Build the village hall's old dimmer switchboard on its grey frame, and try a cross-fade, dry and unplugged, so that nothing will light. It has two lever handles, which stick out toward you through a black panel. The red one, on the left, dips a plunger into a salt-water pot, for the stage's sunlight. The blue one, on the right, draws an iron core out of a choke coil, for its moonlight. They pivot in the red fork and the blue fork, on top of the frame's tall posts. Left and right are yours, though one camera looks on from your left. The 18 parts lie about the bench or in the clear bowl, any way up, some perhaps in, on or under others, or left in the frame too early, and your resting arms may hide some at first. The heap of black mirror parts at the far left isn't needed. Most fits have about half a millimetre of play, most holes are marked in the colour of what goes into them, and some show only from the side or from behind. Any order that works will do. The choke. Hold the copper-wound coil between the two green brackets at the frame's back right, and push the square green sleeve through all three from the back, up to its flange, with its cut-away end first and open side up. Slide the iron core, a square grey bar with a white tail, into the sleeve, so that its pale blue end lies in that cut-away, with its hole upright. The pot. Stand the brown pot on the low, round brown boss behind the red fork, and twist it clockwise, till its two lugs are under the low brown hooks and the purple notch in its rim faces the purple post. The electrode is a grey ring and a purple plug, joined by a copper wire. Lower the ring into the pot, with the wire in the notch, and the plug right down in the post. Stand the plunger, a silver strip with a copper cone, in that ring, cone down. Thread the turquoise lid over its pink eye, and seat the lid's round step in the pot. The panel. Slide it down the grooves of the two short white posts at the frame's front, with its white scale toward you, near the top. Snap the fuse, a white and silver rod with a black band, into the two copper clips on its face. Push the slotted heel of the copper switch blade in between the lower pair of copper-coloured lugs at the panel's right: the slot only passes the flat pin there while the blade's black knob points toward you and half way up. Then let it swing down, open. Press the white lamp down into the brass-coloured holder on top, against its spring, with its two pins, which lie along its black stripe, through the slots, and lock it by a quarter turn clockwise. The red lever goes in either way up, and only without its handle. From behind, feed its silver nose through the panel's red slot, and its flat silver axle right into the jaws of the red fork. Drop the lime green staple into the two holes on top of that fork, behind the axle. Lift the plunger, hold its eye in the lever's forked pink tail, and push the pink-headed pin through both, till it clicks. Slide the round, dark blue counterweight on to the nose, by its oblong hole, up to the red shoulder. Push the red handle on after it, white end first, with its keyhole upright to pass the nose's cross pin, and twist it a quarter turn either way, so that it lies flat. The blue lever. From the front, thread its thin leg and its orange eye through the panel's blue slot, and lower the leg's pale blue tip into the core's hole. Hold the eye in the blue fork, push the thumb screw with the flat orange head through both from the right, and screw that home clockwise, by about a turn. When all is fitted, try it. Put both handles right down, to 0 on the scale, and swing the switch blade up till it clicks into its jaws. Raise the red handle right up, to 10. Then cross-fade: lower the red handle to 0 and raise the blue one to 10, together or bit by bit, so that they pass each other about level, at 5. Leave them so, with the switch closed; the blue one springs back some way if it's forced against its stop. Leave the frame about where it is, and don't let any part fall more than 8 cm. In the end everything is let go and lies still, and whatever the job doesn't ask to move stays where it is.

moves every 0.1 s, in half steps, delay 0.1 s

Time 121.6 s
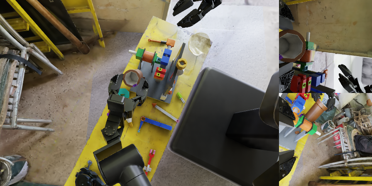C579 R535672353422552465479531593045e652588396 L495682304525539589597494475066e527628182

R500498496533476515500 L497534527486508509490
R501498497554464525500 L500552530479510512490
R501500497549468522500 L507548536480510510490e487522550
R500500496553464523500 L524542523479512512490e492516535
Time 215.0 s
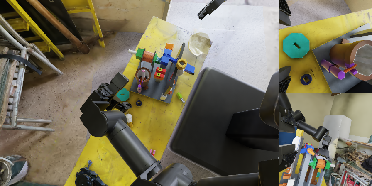C579 R559664354430501429480596521025e654595395 L480725291527592528572500431083e522640216

L507512508
L505512509
L505510507
L505510507
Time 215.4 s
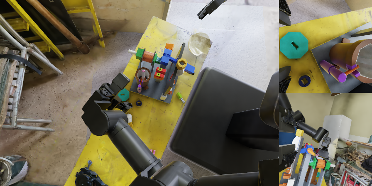C579 R559664354430501429480596521025e654595395 L481728291527592528572500431083e523641217

L503510507
L505508507
L502502506500502500460
L500498504500502500460
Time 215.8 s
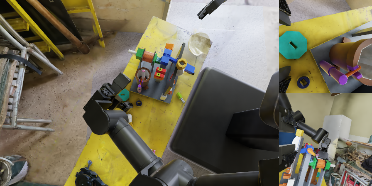C579 R559664354430501429480596521025e654595395 L482729292527592528572500431081e523641218

L500498504500500500460
L501500504500500500460
L501500504500500500460
L502500506500500500460
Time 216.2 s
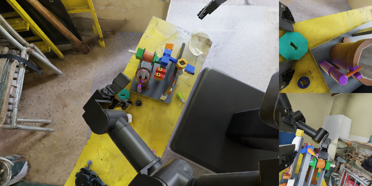C579 R559664354430501429480596521025e654595395 L482729292527592527572500430059e523641218

L501500504500500500460
hold
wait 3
L501468502
L503436501
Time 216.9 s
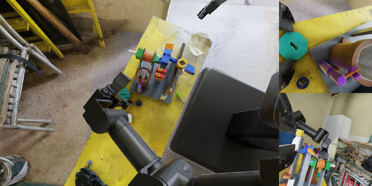C579 R559664354430501429480596521025e654595395 L482728292527592527572499430059e523641218

L507408506503504501490
L515400507503506501490
L526394514503508501490
L532392516501510502490
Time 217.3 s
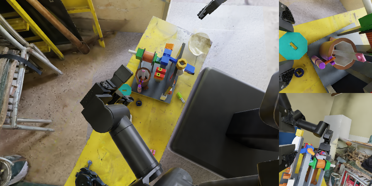C579 R559664354430501429480596521025e654595395 L485711294528592526569499428059e522639212

L536394521501512502490
L537394525503514501490
L550412537503518501490
L561430550501522502490e471468519
